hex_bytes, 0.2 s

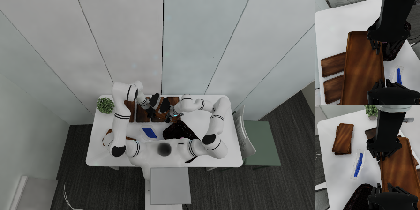R 43 1064 445, -32 94 11, 32 0 95, 17. L -42 1077 473, 32 94 -11, -32 0 -95, 6. Camera 1305, -1 89 46, 100 2 0

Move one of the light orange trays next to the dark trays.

7F0806831800800800B77800800800800800800FFF
